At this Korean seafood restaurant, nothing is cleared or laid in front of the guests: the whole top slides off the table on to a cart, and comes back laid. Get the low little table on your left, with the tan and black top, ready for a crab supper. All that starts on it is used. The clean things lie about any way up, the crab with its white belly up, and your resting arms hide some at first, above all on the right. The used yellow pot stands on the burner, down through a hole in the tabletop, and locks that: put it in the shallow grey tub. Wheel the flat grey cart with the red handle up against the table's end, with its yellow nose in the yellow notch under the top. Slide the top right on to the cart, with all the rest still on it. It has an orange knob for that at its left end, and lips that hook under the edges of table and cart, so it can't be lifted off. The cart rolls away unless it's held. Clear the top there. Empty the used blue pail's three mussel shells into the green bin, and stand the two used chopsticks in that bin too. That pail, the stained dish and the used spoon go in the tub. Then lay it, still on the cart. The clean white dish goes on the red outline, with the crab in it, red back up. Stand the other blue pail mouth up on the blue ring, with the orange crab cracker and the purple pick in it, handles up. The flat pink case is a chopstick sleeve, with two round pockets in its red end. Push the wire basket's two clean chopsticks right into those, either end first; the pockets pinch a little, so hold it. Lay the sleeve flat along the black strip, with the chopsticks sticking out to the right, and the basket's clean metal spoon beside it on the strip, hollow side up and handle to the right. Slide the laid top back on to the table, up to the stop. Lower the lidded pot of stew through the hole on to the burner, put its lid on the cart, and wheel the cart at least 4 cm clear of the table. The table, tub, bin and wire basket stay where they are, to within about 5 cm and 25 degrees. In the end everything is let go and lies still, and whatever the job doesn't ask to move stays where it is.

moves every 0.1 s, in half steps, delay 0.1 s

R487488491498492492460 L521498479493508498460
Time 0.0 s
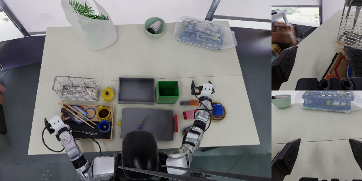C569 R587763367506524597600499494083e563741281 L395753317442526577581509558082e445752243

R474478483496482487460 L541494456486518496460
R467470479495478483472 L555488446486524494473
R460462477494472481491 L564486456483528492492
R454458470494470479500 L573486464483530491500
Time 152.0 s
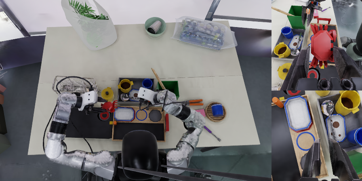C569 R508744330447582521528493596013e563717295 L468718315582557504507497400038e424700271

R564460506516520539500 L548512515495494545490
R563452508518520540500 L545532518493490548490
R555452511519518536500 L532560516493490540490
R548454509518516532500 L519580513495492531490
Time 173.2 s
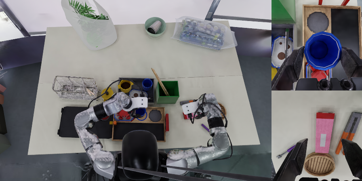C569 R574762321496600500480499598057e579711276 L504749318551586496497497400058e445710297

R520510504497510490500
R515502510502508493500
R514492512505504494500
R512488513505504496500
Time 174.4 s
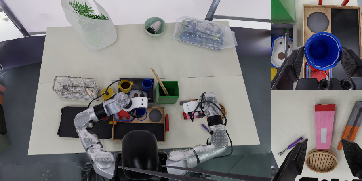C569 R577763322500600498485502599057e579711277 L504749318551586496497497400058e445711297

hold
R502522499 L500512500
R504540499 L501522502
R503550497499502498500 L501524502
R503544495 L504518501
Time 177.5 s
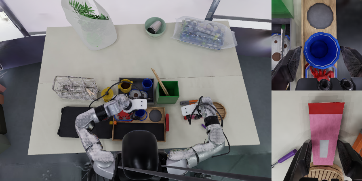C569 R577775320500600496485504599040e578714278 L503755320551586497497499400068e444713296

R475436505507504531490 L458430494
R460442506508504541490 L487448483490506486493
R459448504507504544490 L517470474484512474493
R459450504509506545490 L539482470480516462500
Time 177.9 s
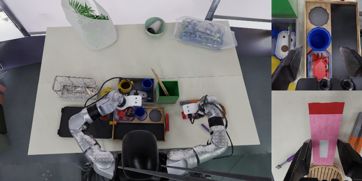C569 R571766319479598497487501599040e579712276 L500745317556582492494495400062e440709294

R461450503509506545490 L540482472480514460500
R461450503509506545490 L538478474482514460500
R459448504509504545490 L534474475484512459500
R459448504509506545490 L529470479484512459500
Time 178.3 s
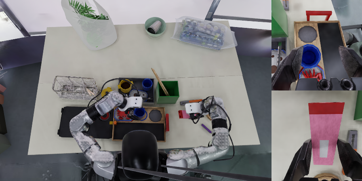C569 R564760317453588499491497600040e580711274 L506742313572566479483487402061e440715293

R459446504511506545490 L526468482486510458500
R462446505511506545490e503488491 L521464485487510456500
R461444503509506545490e502488493 L517462487487508456500
R461450501507506546490 L512458490489506455500
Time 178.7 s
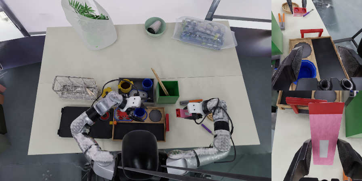C569 R557753317431572503496492600040e581711272 L510737310585544470474485405061e440721292

R462452499507506546490 L508458493491504455500
R460450499507506546490 L501458498490502453500e502544485
R461446501509506545490 L496456501492500452500e504544484
R461444503511506545490 L489456505495498454500
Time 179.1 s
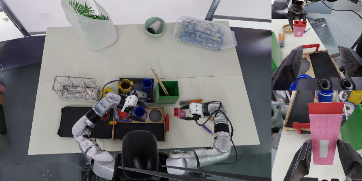C569 R550747315414550505502493600040e581712270 L511730309593518467469487406061e440727289

R461444503511506545490 L483458507497496455500
R461444503511506545490 L479460508497494455500
R461444501509506545490 L474462510499492454500
R461446501509506545490 L470464513499490454500
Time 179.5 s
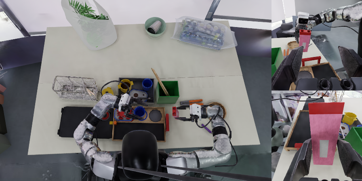C569 R543740313404525509507492599040e582714268 L508724311595493471471495405061e440733286

R463446501509506545490 L469466514501490454500
R463446501509506545490 L478476509499494469500
R462446499509506545490 L488488503500498485500
R462446499509506545490 L496496499
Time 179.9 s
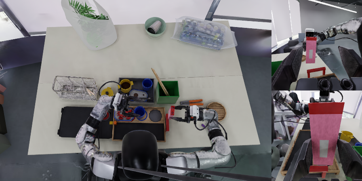C569 R536733312401497512512493599040e582717267 L504719313594475476475501403061e441737284

R464448498509506545490 L499500496
R465448496509506545490 L499500496
R465450496507506544490 L499500496
R465450494507506544490 L501502496
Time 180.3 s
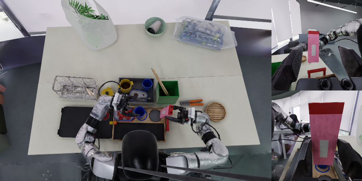C569 R529726311406469515518495598040e581723266 L504719313594474476475501403061e441737284

R465450494507504544490 L501502496
R477466494506502527490
R479472494504502522490
R477472492506502521490
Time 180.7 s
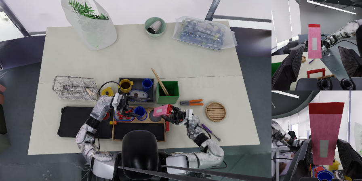C569 R525720311416450518522499598040e579729266 L504719313593474475474501403061e441737284

R474472489507502525490
R483480491506500515490
R485482492505500511490
R486482494505500511490
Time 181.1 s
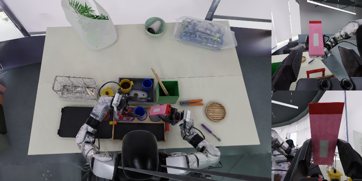C569 R522717311423439519523500597040e577733266 L504719313593474475474501403061e441737284

R483480492506500513490
R485482490506500513490
R485482490505500511490
R485482490506500513490
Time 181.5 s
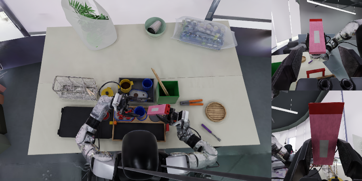C569 R520714311429433520525502597040e575736267 L504719313593474475474501403061e441737284

R487484491506498507490
R491490492505498503490
R496492493
R496492493
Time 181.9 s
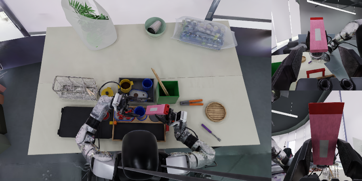C569 R519713310431430519525503597040e574737267 L504719313593474475474501403061e441737284

R496492493
R496494493
R496494495
R499496496
hold
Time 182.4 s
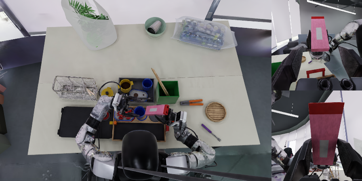C569 R518713310431430518524501597040e574737267 L504719313593474475474501403061e441737284

hold
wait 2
L521496494498498499500
L536492489
L544490485
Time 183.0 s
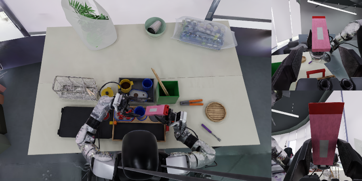C569 R518713310431430518524501597040e574737267 L507719312593473476475500403061e441738284

L538492489
L533494490
L527494492501500502500
L523494493
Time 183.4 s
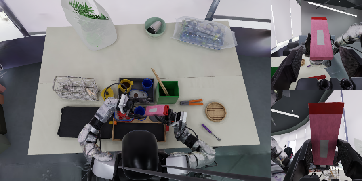C569 R518712310431430518524501597040e574737267 L512717310593472477475498403061e443739284

L521494494
L519494494
L519496494
L519496494
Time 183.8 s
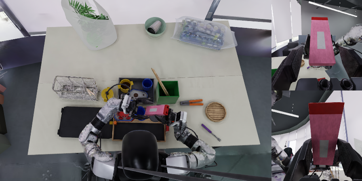C569 R518712310431430518524501597040e574737267 L515717310593472477476497403061e444739285

L513496496
L508498498
L506498498502500501460
L506500498502500501460
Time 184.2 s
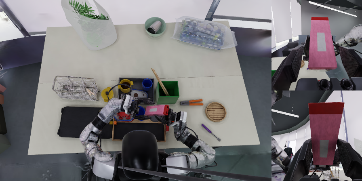C569 R518712310431430518524501597040e574737267 L516716309593472477476497403046e445739286

L504498499504500501460
L503498497504500501462
L504500499502500501462
L502500499502500499462
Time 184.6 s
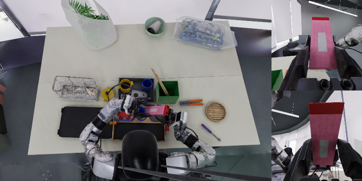C569 R519712309431430517524500597040e574737267 L517716309593473477476498403040e445739286

hold
hold
hold
hold
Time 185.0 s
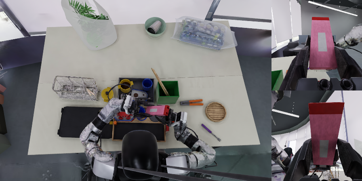C569 R519712309431430517524500597040e574737267 L517716309593473477476499403040e445739286

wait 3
R499502502
R499502502498500501514
R499502502498500501514
R499502502498500501512
hold
hold
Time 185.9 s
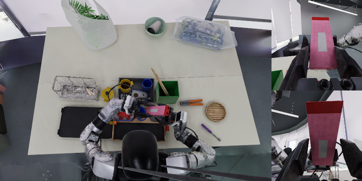C569 R519712310431430518524501597053e574737267 L517716309594473477476499403040e445739286

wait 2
R515516495
R533534490
R551548489 L477516499509492508490
R560550491 L452534500518484518490
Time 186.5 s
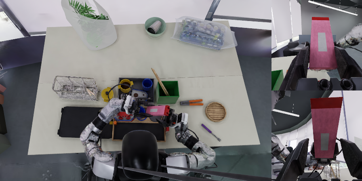C569 R522718308430431517523501597053e574738265 L516717310594475478477498403040e444739285

R544532495 L460526497517488514490
R523514501 L459524495521488515490
R509502502 L449532496522484518490
R504500501 L435544498528478523490
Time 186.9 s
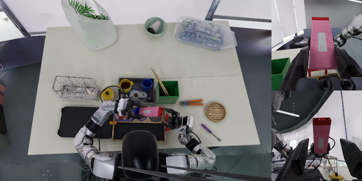C569 R527722307431430517524500597053e574739263 L507724310598488486487506401040e437737279

Re495510489 L435542498530480522490
Re494510487 L435540498530480522490
L433542499530480524490
R473500508501502483478 L433542499530480524490
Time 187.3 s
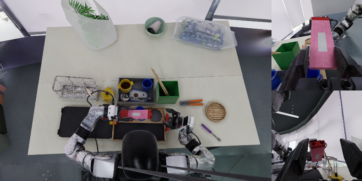C569 R528722307431430518524501597053e574739262 L495733309600504498497519402040e429735270

R448502515501504468478 L432542502532478524490
R429502515503504460488 L428544505530478524490
R425504516502506458500 L428544505531478526490
R424506516501506456500 L428544505529478527490
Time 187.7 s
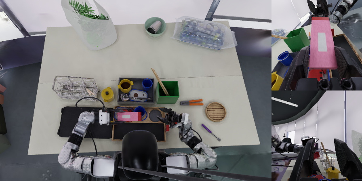C569 R518721311419445520527494596032e575736266 L483741309598517512506535406040e426733261

R424508516501506456500 L426544505529478527490e498504457
R426508518501508456500 L451528504520486519490e500508473
R428508519500508456500 L476512503512492511490
R428508519500508456500 L492504500504498505490
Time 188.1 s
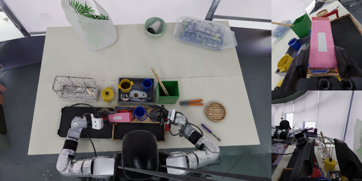C569 R505722314408469522528485595032e576730272 L474746310594525524510547412040e425733256

R429508521500510456500 L496504499
R430510523501510456500 L495504497
R432510522500510456500 L496504499
R434512524500510456500 L496502499
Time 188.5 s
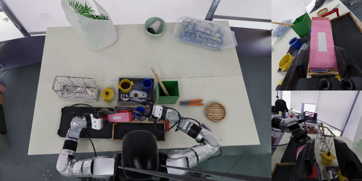C569 R492721317404493526526475593032e575723280 L474746310594525524510547412040e425733256

R434512524498510457500
R435512526498512457500
R437512527497512455500
R440514528497512455500
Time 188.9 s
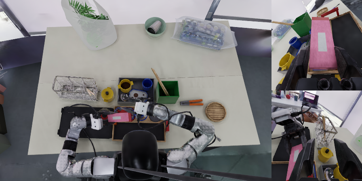C569 R479721320406518529522466592032e566717292 L473747310594526524510547412040e425733255

R443514532497514455500e416458561
R444512535498516457500
R444508537500516456500
R451502538499516461500
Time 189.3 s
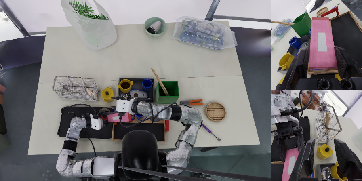C569 R467722323415542533515460590032e551707302 L473747310593526524510547412040e425733255

R458504533498514465500
R467502531498512473500
R482500522497510484500
R484496517498508488500
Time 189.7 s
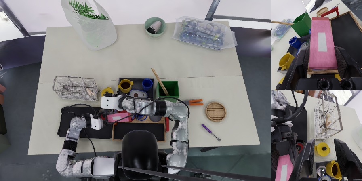C569 R460724327426557537512458590032e537699304 L473747310593526524510547412040e425733255

R481492512499506490500
R478492511501504489500
R483494511500506492500
R483492513502506491500
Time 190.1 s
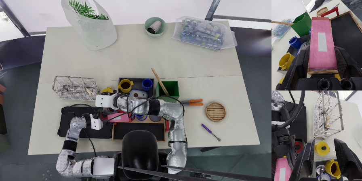C569 R457724327431562537510458590032e531696303 L473747310593526524510547412040e425733255

R483490513502504491500
R483490513502504491500
R487492512503504495500
R495492510
